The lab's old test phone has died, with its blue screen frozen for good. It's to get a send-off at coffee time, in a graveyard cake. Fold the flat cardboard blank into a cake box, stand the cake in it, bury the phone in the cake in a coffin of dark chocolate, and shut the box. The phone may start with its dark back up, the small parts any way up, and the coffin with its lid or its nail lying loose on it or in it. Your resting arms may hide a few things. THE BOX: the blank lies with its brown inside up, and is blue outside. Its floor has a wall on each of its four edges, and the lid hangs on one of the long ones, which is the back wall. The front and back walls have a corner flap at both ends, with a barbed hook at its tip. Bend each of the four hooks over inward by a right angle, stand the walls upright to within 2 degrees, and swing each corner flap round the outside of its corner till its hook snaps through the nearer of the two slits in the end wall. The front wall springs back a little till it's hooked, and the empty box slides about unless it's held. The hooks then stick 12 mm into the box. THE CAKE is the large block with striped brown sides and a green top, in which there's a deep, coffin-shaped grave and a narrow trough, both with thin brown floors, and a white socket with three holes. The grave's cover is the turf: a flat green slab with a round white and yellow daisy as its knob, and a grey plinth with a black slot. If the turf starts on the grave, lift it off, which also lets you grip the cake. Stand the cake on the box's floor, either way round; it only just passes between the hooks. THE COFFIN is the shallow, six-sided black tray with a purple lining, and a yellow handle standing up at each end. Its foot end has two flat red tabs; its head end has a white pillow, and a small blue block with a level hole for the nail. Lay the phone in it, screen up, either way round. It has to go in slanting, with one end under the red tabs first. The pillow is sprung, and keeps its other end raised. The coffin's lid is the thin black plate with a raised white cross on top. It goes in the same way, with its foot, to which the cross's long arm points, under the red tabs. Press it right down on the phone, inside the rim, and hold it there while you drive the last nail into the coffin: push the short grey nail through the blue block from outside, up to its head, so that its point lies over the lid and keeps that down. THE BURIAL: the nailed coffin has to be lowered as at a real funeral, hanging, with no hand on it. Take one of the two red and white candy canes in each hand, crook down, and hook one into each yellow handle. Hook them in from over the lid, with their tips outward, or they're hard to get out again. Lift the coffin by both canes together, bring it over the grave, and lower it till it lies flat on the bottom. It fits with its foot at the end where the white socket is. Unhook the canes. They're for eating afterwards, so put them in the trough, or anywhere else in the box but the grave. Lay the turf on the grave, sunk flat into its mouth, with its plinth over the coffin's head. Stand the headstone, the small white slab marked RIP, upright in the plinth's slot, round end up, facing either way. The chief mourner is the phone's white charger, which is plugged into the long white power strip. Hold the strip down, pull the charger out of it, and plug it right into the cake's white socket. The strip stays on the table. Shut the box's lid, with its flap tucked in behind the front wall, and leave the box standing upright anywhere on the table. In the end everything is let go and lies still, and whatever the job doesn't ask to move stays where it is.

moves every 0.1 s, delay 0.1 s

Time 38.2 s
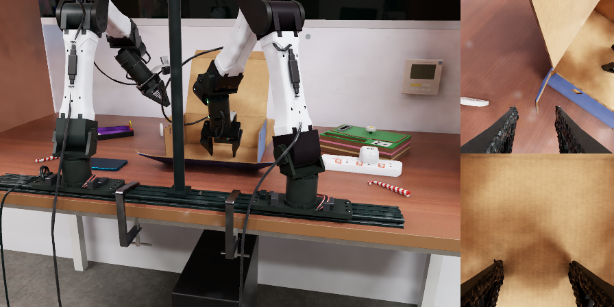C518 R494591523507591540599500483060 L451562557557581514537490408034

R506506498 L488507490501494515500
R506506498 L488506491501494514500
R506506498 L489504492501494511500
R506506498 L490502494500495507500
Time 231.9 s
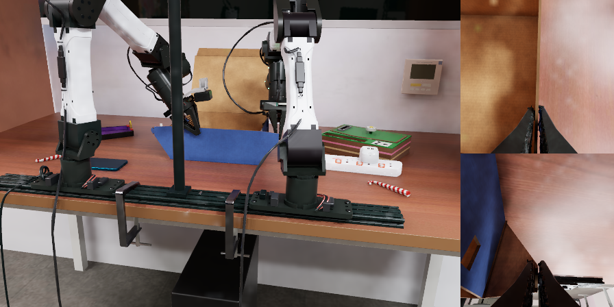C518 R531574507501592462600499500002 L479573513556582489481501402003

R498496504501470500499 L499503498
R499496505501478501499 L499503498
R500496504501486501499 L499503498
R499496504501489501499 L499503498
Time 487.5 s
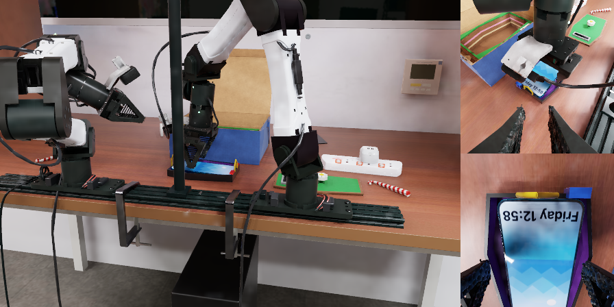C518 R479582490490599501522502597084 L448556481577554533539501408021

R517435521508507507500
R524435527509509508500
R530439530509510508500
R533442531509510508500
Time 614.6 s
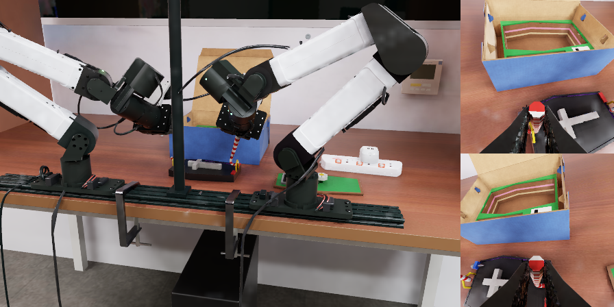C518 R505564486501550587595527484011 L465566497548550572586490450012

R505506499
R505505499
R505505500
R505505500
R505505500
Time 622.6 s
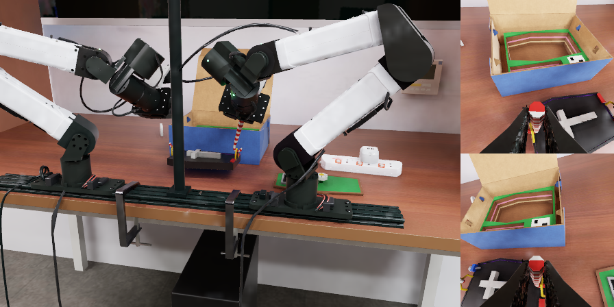C518 R507554486502551586595525483011 L465556497547551572586491450012

R500474500 L499473499500501499490
R500475500 L499474499
R500475500 L499474499
R501475501 L499475501
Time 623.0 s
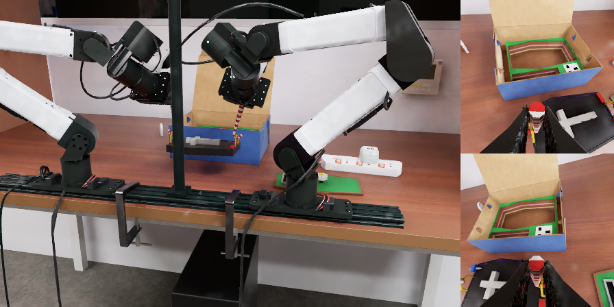C518 R507545486502551586595525483011 L465547497547551572586491450012

R501476502 L499475503
R502479507 L501480508501502500490
R502481512 L503484512
R503489517499499497490 L505490517501503502490
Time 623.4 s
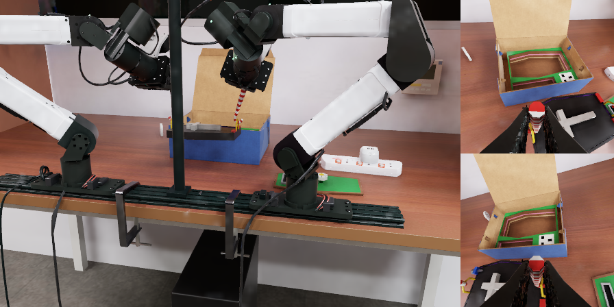C518 R508536487502549587594529482011 L465538498548550572586489451012

R504496521499498495490 L507494520501504503490
R504501521498497495490 L508498520501504503490
R503504518498496494490 L508500517501505503490
R501506514498495494490 L507500514501505503490
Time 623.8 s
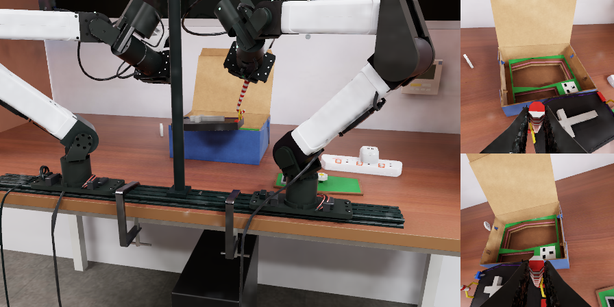C518 R511532494503548588593531480011 L466536505547550573587489451012

R499508508497496495490 L504499509501504502490
R500510507497496495490 L503498507501504501490
R501509508497497496490 L503498508501503501490
R501508508498498496490 L503497509
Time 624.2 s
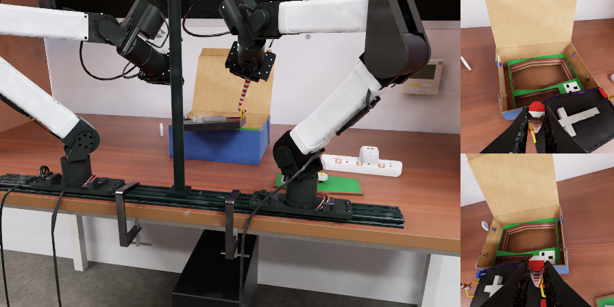C518 R511532498503549587594528481011 L468538508548551571586491449012

R501509508498498496490 L504498509
R501508508498498497490 L503498510
R501509508498498497490 L503496509
R500510505497498497490 L501496506
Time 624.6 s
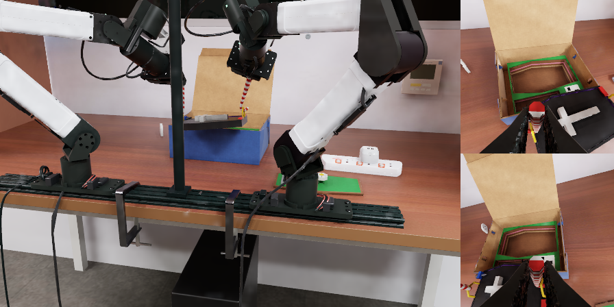C518 R512532501503548587594528481011 L469538511548552571586491449012

R499510502497498497490 L501496504
R499509501498498497490 L500496503
R499508500498499498490 L500496503
R500508500 L500495503
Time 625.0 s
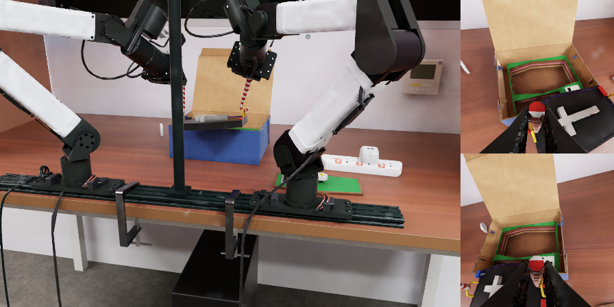C518 R512532502503549587595527482011 L469538511548552571585491449012

R500508500 L500495503
R500508500 L500496503
R500508500 L500496503
R500508500 L500496503
R500508500 L500496502
R500507500 L500496502
R500506500 L500497502
R500504500 L500497502
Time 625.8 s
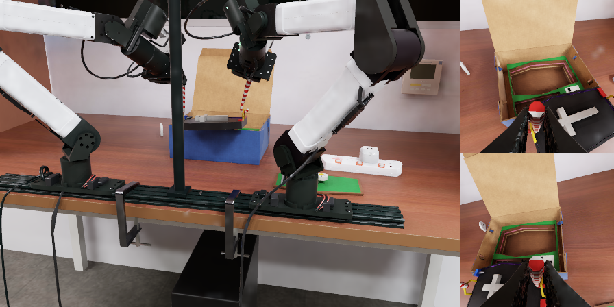C518 R512533502503550587595526482011 L469538512548552571585492448012

R500503500 L500496502
R500503500 L500497501
R500503500 L500497502
L500497502
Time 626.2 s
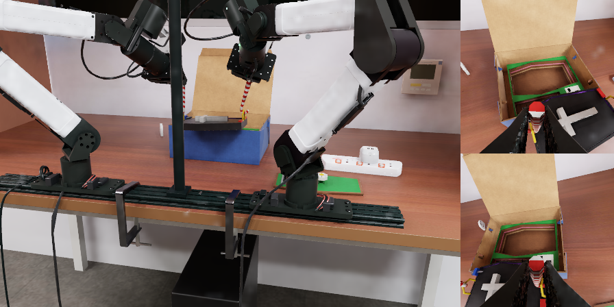C518 R512534502503550586595525482011 L469538512548552571585492448012

L500497502
L500497502
L500497502
L500497501
L500498500
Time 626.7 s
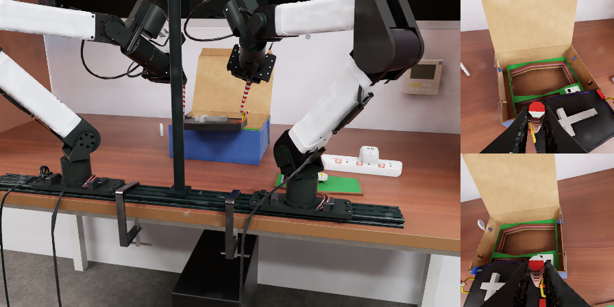C518 R512534502503550586595525482011 L469537512548551571585492448012

hold
hold
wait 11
R502499509 L502498510
R505499518 L504498519
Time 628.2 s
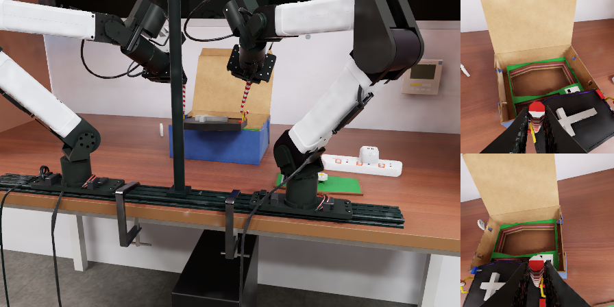C518 R512534502503550587595526482011 L470537513549551571585491448012

R505500524 L506499525500502500490
R504499525 L507504524499503502490
R503498525500497498490 L507505524499504503490
R503494526501497498490 L508504525500504503490
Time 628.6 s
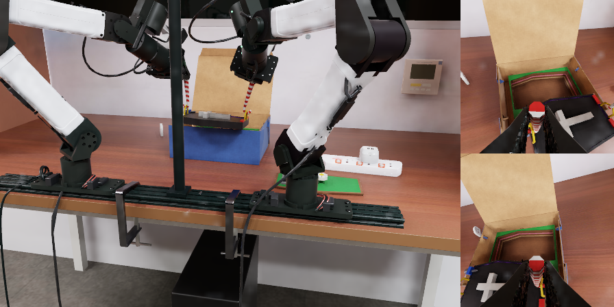C518 R514536510505551586594526479011 L471535521549549572585489449012

R503491527501498498490 L507502526500503503490
R504488528 L507502525500503503490
R504485530503498499490 L506501526501503502490
R504484530503498500490 L506500527501503502490
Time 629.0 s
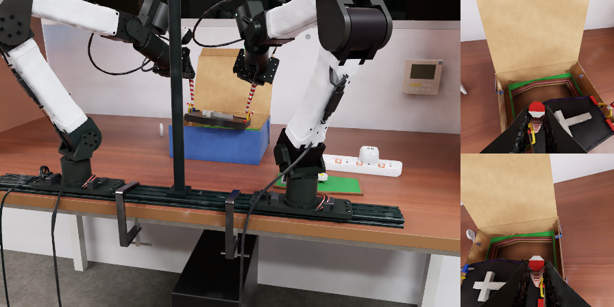C518 R516538518505552585594525479011 L474536529550550570584490447012

R504485530503498500490 L506501527501502502490
R504485530503498499490 L506501527
R504485530503498499490 L506501527500502502490
R503485530503498500490 L506500527
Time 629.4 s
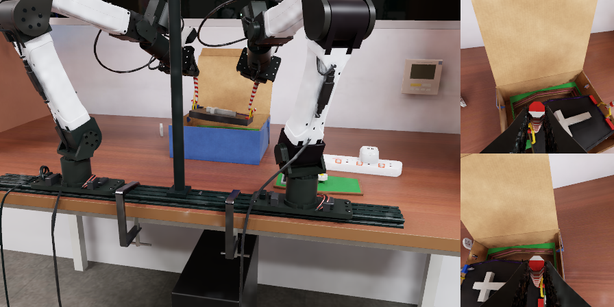C518 R518538527506552585594525478011 L476535538551550570584490446012

R503486528503498500490 L505502525501502501490
R503488525503498500490 L505505523
R501492518503498500490 L503510515
R500496512503498500490 L502514509
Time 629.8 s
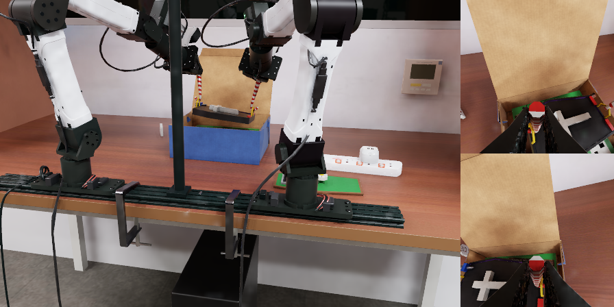C518 R520539535506552585594525478011 L478536546551549570583491446012

R499498508503498500490 L500515505
R498502505 L500518502
R497505503 L499522499497502502490
R497509501 L499527497496502502490
